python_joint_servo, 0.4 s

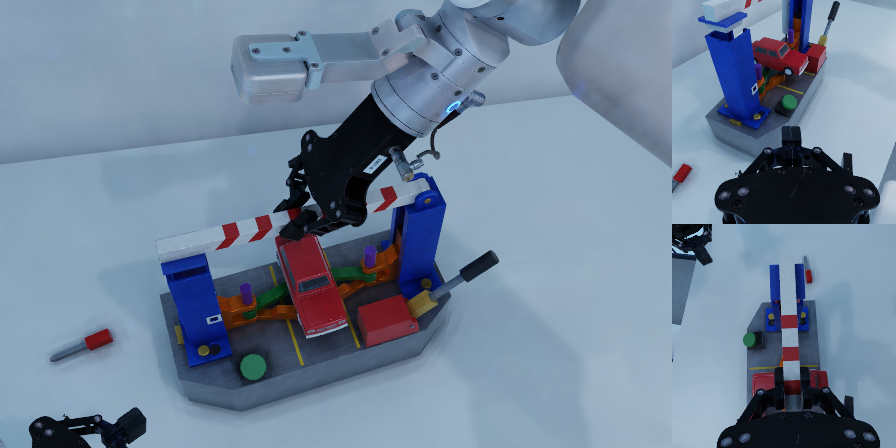R joints 98 4 -106 -36 59 12 74, 537 78 216, -13 63 -76, 98 19 -1, 14. L joints -98 90 130 -112 -68 -18 -24, 395 224 157, 59 -76 -27, -79 -62 1, 0. Camera 193 86 731, 54 -7 -84, -13 -99 0
right.servo_j([1.709, 0.076, -1.850, -0.622, 1.024, 0.209, 1.296])
right.gripper.move(0.014)
left.servo_j([-1.704, 1.564, 2.276, -1.962, -1.181, -0.314, -0.427])
left.gripper.move(0.000)

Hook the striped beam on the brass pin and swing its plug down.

right.servo_j([1.722, 0.100, -1.857, -0.688, 1.014, 0.221, 1.249])
right.gripper.move(0.000)
